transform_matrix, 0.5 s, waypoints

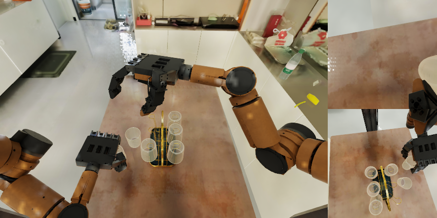R 449 82 432, -38 23 -90, -78 -60 18, 106, tips -93 -60 160, -144 -171 148, -121 -194 146, -38 -90 42, -19 -109 36. L 414 216 107, -6 -2 -100, 82 57 -6, 46, tips -87 66 155, -121 143 143, -83 147 146, -37 90 42, -19 109 34. Base. Head 0 49. Camera 99 3 799, 67 -2 -74, -1 -100 2
right matrix: 0.495 -0.782 -0.378 0.449 -0.768 -0.597 0.231 0.082 -0.407 0.176 -0.896 0.432; gripper: 0.106; thumb: -0.093 -0.060 0.160; index: -0.144 -0.171 0.148; middle: -0.121 -0.194 0.146; ring: -0.038 -0.090 0.042; little: -0.019 -0.109 0.036
left matrix: -0.569 0.820 -0.062 0.414 0.822 0.569 -0.020 0.216 0.019 -0.062 -0.998 0.107; gripper: 0.046; thumb: -0.087 0.066 0.155; index: -0.121 0.143 0.143; middle: -0.083 0.147 0.146; ring: -0.037 0.090 0.042; little: -0.019 0.109 0.034
base: 0.000 0.000 0.000
head: 0.000 0.849

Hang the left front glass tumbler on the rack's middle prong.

right matrix: 0.495 -0.782 -0.378 0.449 -0.767 -0.598 0.231 0.082 -0.407 0.176 -0.896 0.432; gripper: 0.105; thumb: -0.092 -0.060 0.160; ring: -0.038 -0.091 0.042
left matrix: -0.369 0.851 0.373 0.448 0.928 0.316 0.199 0.228 0.051 0.420 -0.906 0.142; gripper: 0.040
head: 0.000 0.847
